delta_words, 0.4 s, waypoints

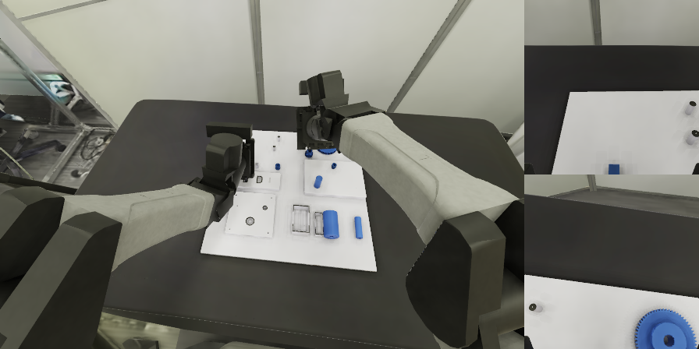R 114 470 394, -2 73 68, 100 0 3, 43. L -76 492 362, 10 43 90, 99 0 -12, 38. Camera 515, -4 84 54, 100 4 0

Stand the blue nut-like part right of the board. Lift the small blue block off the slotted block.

R down 24 near 8 tipnear 3 close 10 L right 2 up 3 away 7 tipaway 0 close 17
